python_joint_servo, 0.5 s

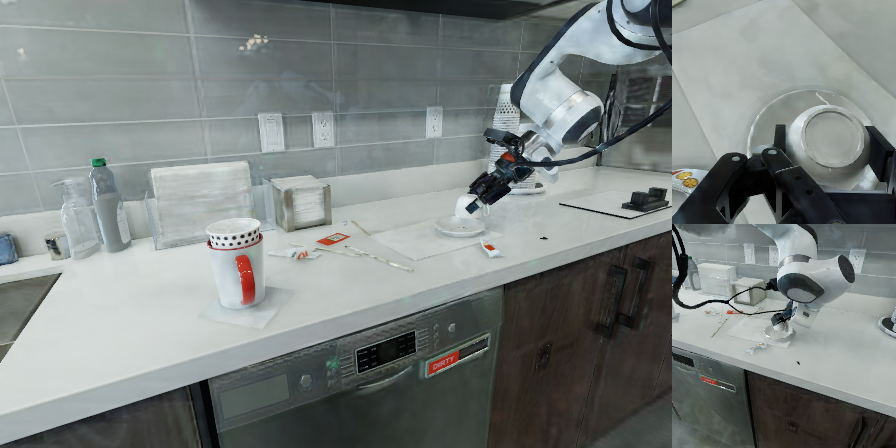R joints -30 42 -3 -81 53 109 58, 689 -233 72, 35 64 -69, 88 -47 1, 59. Camera 41 398 310, 88 -36 -31, -39 -92 -4
arm.servo_j([-0.530, 0.738, -0.050, -1.416, 0.933, 1.903, 1.018])
arm.gripper.move(0.059)

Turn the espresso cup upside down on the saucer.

arm.servo_j([-0.525, 0.761, -0.062, -1.390, 0.941, 1.893, 1.030])
arm.gripper.move(0.045)
